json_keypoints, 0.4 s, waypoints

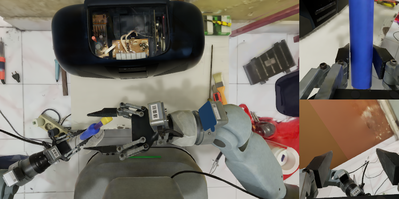R 231 102 568, 0 99 11, 87 5 -48, 65. L 163 197 283, 47 -81 -35, -85 -52 5, 28. Camera 297 4 874, -2 -5 -100, 0 -100 5
{"right": {"points": [230.9, -16.9, 554.3, 193.6, 100.0, 588.4, 268.2, 104.7, 547.1]}, "left": {"points": [106.0, 294.7, 324.1, 141.8, 184.8, 283.7, 183.2, 209.8, 281.3]}}

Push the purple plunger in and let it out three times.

{"right": {"points": [230.0, -17.3, 558.6, 192.5, 99.9, 591.8, 268.1, 104.1, 550.2]}, "left": {"points": [134.4, 260.1, 335.6, 175.6, 169.7, 267.5, 193.7, 177.6, 270.9]}}
